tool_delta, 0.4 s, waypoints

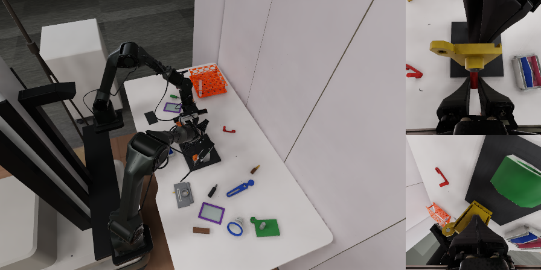R -22 877 694, 10 82 57, -62 50 -61, 0. L -44 898 753, 19 87 -45, -92 0 -38, 14. Camera 959, 0 78 63, 100 0 0

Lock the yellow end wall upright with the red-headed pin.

R500501500500500500515 L502500502500501500515
